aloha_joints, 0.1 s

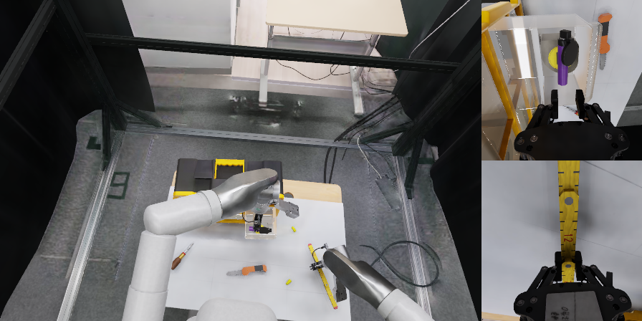R joints 48 67 -77 -105 -79 -59 31, 335 -298 52, 9 4 -100, -40 92 0, 15. L joints -109 -5 123 -67 -64 57 -59, 422 -27 232, -9 3 -100, -99 -8 9, 23. Camera 56 15 1346, 48 3 -87, 10 -99 2
[-1.903, -0.080, 2.148, -1.165, -1.118, 0.987, -1.028, 0.32, 0.834, 1.167, -1.351, -1.836, -1.383, -1.022, 0.546, 0.22]

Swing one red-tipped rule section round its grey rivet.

[-1.903, -0.080, 2.148, -1.164, -1.118, 0.987, -1.028, 0.32, 0.859, 1.169, -1.381, -1.836, -1.378, -1.013, 0.543, 0.00]
